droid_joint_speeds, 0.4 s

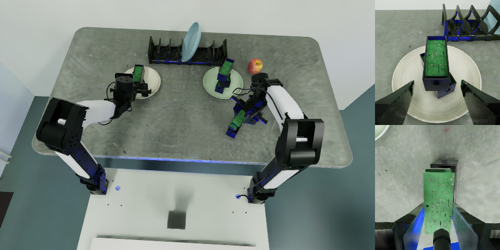R joints 5 91 65 -57 -14 36, 295 -237 90, 7 25 -97, -50 -83 -25, 34. L joints -17 93 42 22 -14 -8, 432 218 100, 86 0 -52, 0 -100 0, 64. Camera -187 -29 920, 47 1 -89, 5 -100 2

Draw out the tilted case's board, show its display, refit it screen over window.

[-0.02, 0.04, 0.01, 0.06, 0.03, -0.02, 1.00, 0.04, 0.22, 0.12, 0.10, 0.04, 0.02, 0.27]
